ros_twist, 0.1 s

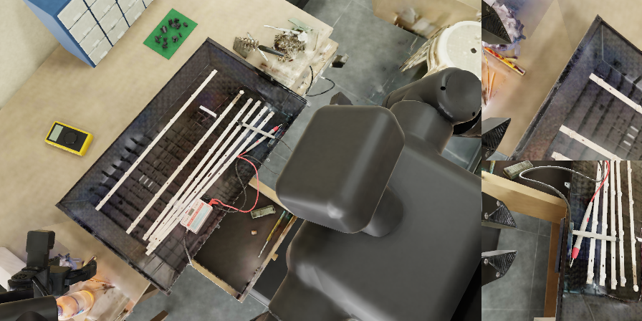R 125 -254 88, 49 35 -80, 20 -94 -29, 28. L 471 421 165, 13 -22 -97, -86 -50 0, 90. Camera 125 142 1173, 14 -20 -97, -82 -57 0

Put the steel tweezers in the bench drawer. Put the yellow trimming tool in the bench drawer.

right_twist: {linear: {x: 0.180, y: -0.196, z: 0.104}, angular: {x: 0.02, y: 0.00, z: -0.66}}
right_gripper: {position: 0.028}
left_twist: {linear: {x: 0.000, y: 0.000, z: 0.000}, angular: {x: 0.00, y: 0.00, z: 0.00}}
left_gripper: {position: 0.090}
